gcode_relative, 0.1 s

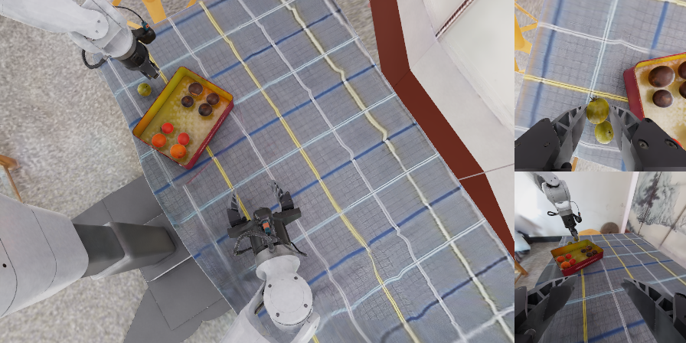R 403 -98 185, 23 86 -46, 97 -26 0, 75. L 338 363 45, 17 5 -98, 26 -97 0, 29. Camera 360 -189 878, 10 17 -98, 86 -51 0

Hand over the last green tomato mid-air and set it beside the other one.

T1 G91 G1 X0.0 Y0.0 Z0.0 A0.0 B0.0 C0.0 S75.0
T2 G91 G1 X0.0 Y0.1 Z-3.5 A0.0 B0.0 C0.0 S26.6
